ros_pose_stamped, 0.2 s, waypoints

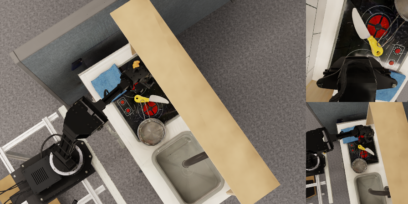R 361 88 62, 0 -1 -100, -94 -35 0, 44. Camera 206 -221 1662, 9 15 -99, 85 -53 0
pose: {position: {x: 0.3605, y: 0.0879, z: 0.0623}, orientation: {x: 0.823, y: -0.568, z: 0.003, w: 0.001}}
gripper: {position: 0.0444}

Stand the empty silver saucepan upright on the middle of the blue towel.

pose: {position: {x: 0.3561, y: 0.0520, z: 0.0642}, orientation: {x: 0.816, y: -0.578, z: 0.005, w: -0.005}}
gripper: {position: 0.0408}
